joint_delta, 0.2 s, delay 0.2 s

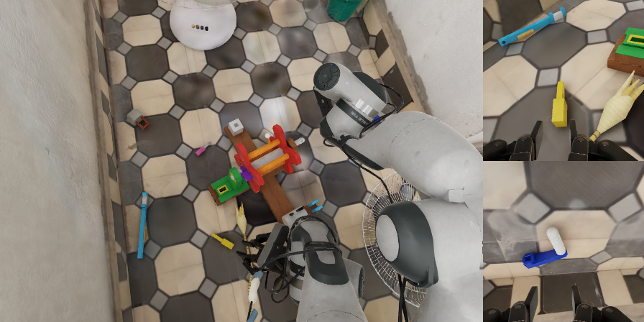R joints -4 39 -7 -96 -55 135 -61, 697 -452 131, 13 -66 -74, 99 8 10, 42. L joints -64 14 10 -148 51 126 -142, 306 32 66, 36 63 -69, 73 -65 -22, 33. Camera 308 115 1003, 27 -14 -95, -21 -97 8

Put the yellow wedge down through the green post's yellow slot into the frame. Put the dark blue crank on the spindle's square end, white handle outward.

R508570480513409549453501 L500500500500500500500501
